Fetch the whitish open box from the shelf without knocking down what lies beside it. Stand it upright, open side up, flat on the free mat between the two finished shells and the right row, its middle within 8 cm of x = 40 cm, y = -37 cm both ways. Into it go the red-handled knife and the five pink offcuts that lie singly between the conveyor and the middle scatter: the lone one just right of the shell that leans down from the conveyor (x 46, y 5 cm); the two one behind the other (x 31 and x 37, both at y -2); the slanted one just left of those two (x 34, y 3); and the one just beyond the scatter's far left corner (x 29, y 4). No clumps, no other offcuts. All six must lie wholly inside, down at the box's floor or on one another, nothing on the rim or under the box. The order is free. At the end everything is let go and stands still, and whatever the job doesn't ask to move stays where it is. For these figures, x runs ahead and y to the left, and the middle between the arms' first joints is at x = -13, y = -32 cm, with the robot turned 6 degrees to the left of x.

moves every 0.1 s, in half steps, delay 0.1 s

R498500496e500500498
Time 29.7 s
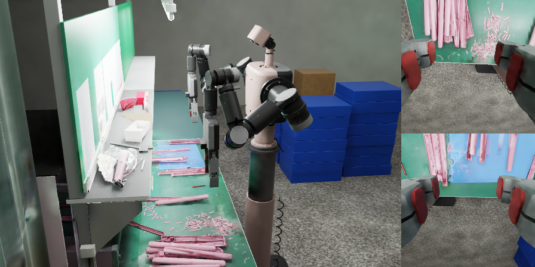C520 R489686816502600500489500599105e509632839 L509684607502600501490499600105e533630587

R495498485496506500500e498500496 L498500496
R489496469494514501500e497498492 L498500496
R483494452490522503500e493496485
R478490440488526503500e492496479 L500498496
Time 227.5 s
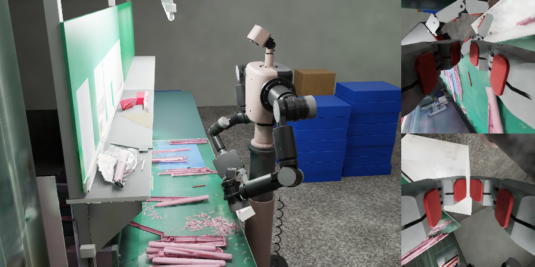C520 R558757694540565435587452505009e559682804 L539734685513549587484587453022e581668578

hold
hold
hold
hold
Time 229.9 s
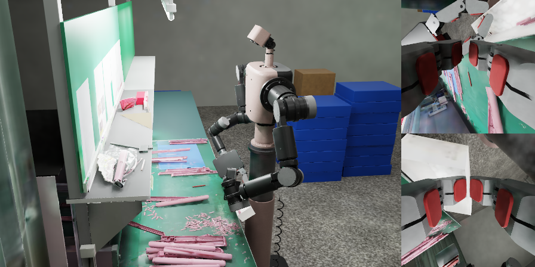C520 R558757694540565435587452505009e559682804 L539734685513549587484587453021e581668578

hold
hold
hold
hold
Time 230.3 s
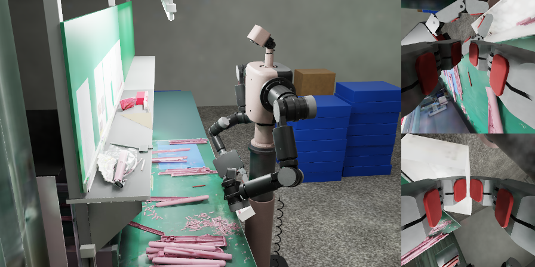C520 R558757694540565435587452505009e559682804 L539734685513549587484587453021e581668578

hold
hold
hold
hold
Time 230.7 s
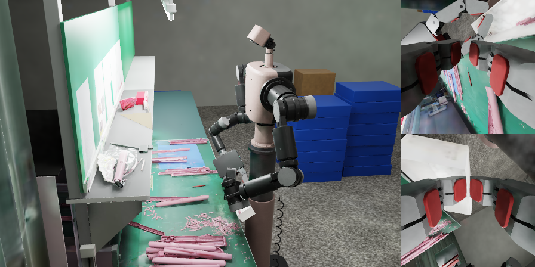C520 R558757694540565435587452505009e559682804 L539734685513549587484587453022e581668578

hold
hold
hold
hold
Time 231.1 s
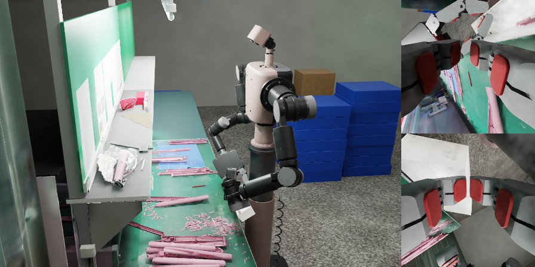C520 R558757694540565435587452505009e559682804 L539734685513549587484587453022e581668578

hold
hold
hold
hold
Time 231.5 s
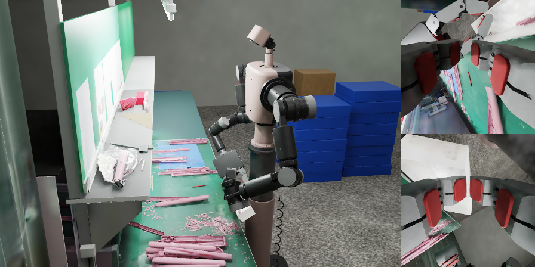C520 R558757694540565435587452505009e559682804 L539734685513549587484587453024e581668578

hold
hold
hold
hold
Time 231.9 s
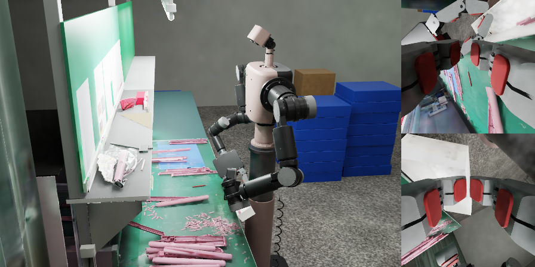C520 R558757694540565435587452505009e559682804 L539734685512549587484587453024e581668578

hold
hold
hold
hold
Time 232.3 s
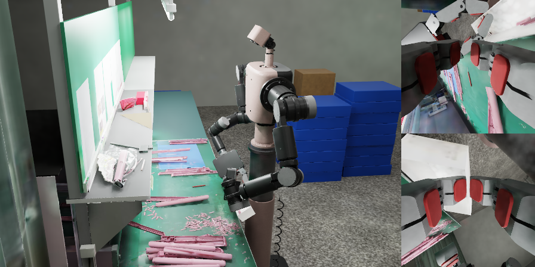C520 R558757694540565435587452505009e559682804 L539734685512549587484587453024e581668578

hold
hold
hold
hold
